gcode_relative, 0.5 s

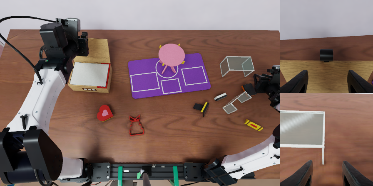R 416 -537 93, 87 -2 -49, -1 -100 2, 34. L 501 266 251, 85 -7 -52, -8 -100 -1, 45. Camera 67 36 793, 35 -1 -94, 0 -100 1

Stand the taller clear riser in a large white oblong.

T1 G91 G1 X0.5 Y-0.6 Z-17.8 A-0.4 B0.3 C0.0 S33.5
T2 G91 G1 X0.0 Y0.0 Z0.0 A0.0 B0.0 C0.0 S46.0
